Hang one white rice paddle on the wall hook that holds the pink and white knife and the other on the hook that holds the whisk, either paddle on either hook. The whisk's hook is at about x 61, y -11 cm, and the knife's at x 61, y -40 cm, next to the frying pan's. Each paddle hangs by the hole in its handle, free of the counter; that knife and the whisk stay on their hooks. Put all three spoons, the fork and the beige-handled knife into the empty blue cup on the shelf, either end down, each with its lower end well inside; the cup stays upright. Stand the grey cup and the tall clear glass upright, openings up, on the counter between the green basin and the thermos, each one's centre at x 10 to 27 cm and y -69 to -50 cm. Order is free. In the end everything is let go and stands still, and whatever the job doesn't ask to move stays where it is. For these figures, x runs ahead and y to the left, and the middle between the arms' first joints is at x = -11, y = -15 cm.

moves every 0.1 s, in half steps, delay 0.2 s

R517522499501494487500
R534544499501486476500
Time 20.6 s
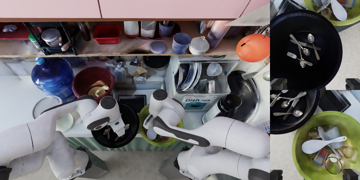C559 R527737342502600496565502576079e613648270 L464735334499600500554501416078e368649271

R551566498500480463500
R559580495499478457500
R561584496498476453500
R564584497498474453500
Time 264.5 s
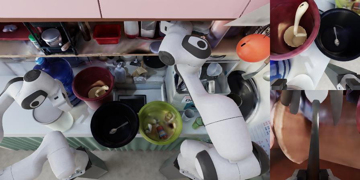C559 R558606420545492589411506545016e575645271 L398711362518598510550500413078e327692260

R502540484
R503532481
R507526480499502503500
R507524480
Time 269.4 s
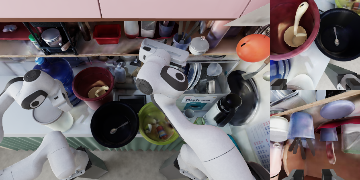C559 R533629391542516589410499543023e578652252 L398711362518598510550500413078e327692260

R469590457484512518500
R475576463488510514500e507504491
R474578465487510514500
R472584470484512518500
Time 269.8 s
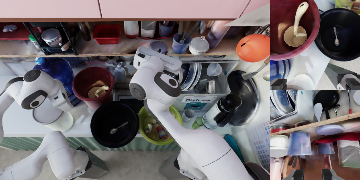C559 R528638387542525587411496545023e579652251 L398711362518598510550500413078e327692260

R466594471480512519500
R473578477485512515500
R472580479483512516500
R471584478482512519500
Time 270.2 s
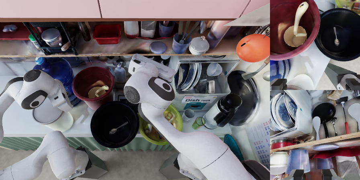C559 R522650383541537583412494547023e580651252 L398711362518598510550500413078e327692260

R468592475478514520500
R474576479483512516500
R474578479483512516500
R471582478481514517500
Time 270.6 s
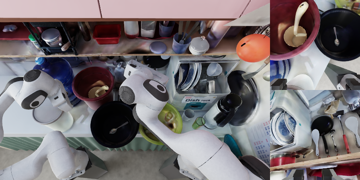C559 R516661380539550577413492549023e580650255 L398711362518598510550500413078e327692260

R466592475477514518500
R474576479482514514500
R472576479480514515500
R470580480479514518500
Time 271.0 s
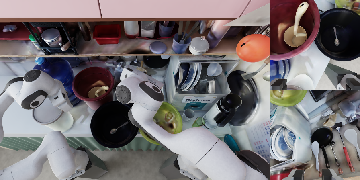C559 R511671377536561571415490552023e579648258 L398711362518598510550500413078e327692260

R464588476476514519500
R472572481482514514500
R472576479480514515500
R469580478480514515500e499486544
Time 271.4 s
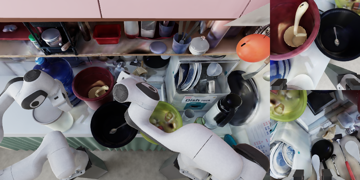C559 R505682375532571562417489555023e579647263 L398711362518598510550500413078e327692260

R466588475477516518500e499486548
R472574479482514514500
R475578482480514515500
R473582483480514515500
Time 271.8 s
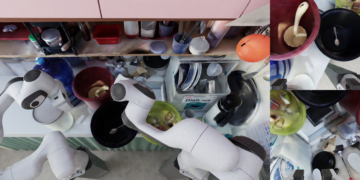C559 R499693372528580553420489559023e579645268 L398711362518598510550500413078e327692260

R468590481479514518500
R474576485485512515500
R474580485485512515500
R473586483485512515500
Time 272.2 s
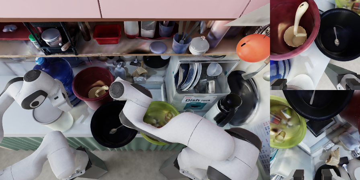C559 R494703369524587543422490562023e578644275 L398711362518598510550500413078e327692260

R468594481483514516500
R476580484488512512500
R476584484488514512500
R475588482488514512500
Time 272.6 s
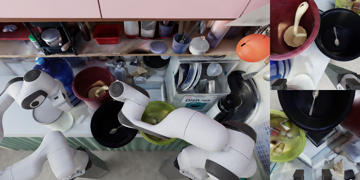C559 R489714367519592534425491565023e576643280 L398711362518598510550500413078e327692260

R472596481487514514500
R480582483489512511500
R482586484491514508506
R480588484491514508506
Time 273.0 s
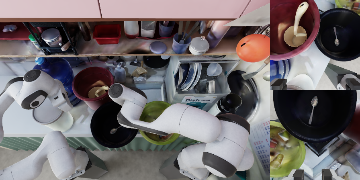C559 R485725364515595527427492568023e574643287 L398711362518598510550500413078e327692260

R477596482489516511500
R484580487492512508500
R485584489494512507500
R485588489494514507500
